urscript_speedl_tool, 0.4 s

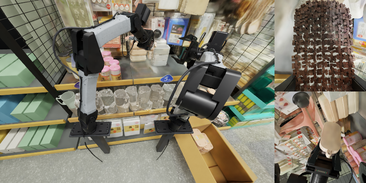R 233 236 571, -59 12 80, -26 91 -33, 96. L 93 260 659, 53 65 54, 39 -76 52, 51. Camera 469, 2 72 69, 100 -2 0

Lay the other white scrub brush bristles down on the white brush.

speedl(in_tool([0.000, 0.000, 0.000, 0.00, 0.00, 0.00]), a=5) # right
rq_move(4) # right
speedl(in_tool([-0.135, 0.045, -0.043, -0.45, -0.70, 0.20]), a=5) # left
rq_move(229) # left
